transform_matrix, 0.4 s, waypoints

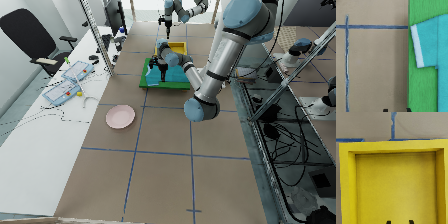R 435 -410 192, 0 -1 -100, -1 -100 1, 27. L 440 258 193, 0 -1 -100, -1 -100 1, 27. Camera 367 1124 995, 2 -57 -82, -100 -5 1
right matrix: 1.000 -0.006 0.002 0.435 -0.006 -1.000 -0.005 -0.410 0.002 0.005 -1.000 0.192; gripper: 0.027
left matrix: 1.000 -0.006 0.001 0.440 -0.006 -1.000 -0.009 0.258 0.001 0.009 -1.000 0.193; gripper: 0.027

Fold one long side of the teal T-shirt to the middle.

right matrix: 1.000 -0.006 0.002 0.434 -0.006 -1.000 -0.005 -0.409 0.002 0.005 -1.000 0.192
left matrix: 1.000 0.004 0.001 0.432 0.004 -1.000 -0.007 0.147 0.001 0.007 -1.000 0.122
